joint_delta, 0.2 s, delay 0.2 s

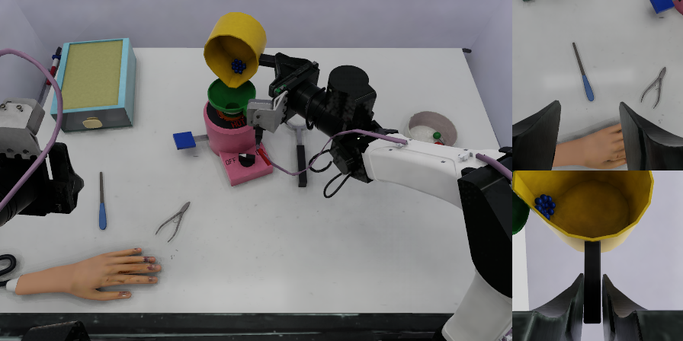R joints 28 108 63 41 -17 -86, 487 -31 231, 71 70 -6, 9 -1 100, 14. L joints 7 46 51 -42 10 8, 248 319 219, 81 -6 -58, -8 -100 -1, 54. Camera -35 16 727, 51 -1 -86, -1 -100 1

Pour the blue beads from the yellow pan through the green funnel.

R512511458635531434486 L500500500500500500501
